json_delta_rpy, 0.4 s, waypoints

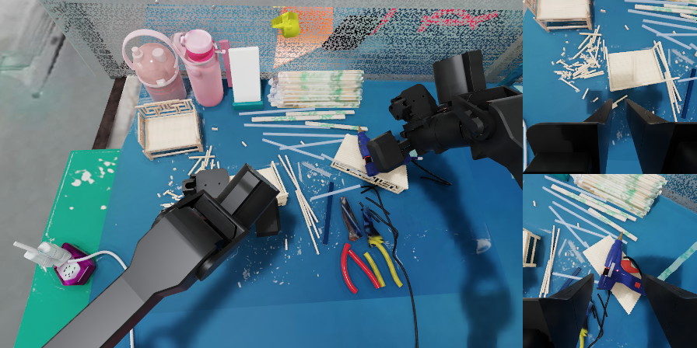R 474 -263 163, 37 18 -91, 42 -91 -1, 56. L 344 76 166, 42 -1 -91, 5 -100 3, 15. Camera 200 19 720, 37 -2 -93, -6 -100 0

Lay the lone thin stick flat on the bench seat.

{"right": {"position": {"x": 0.0, "y": 0.0, "z": -0.1}, "rotation": {"roll": -0.4, "pitch": 0.4, "yaw": 0.0}, "grip": 0.66}, "left": {"position": {"x": -12.6, "y": 7.8, "z": 4.7}, "rotation": {"roll": 0.0, "pitch": 0.4, "yaw": 0.2}, "grip": 0.16}}
